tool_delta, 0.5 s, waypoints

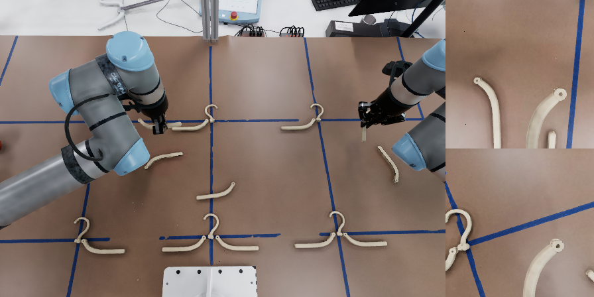R 464 671 343, 0 100 0, 96 0 -28, 11. L -165 669 329, 0 100 0, -12 0 99, 12. Camera 798, 2 93 36, 100 -2 0

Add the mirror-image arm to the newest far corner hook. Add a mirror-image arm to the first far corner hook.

R511495522499500469489 L538514520500500503488
